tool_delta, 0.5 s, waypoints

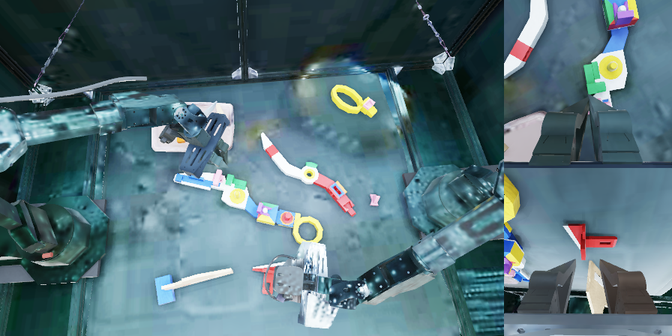R 62 734 40, -63 76 16, -13 10 -99, 29. L -70 697 289, 33 93 -14, -41 1 -91, 0. Camera 795, -1 93 37, 100 1 0

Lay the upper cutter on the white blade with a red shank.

R505492522500501499499 L500500500
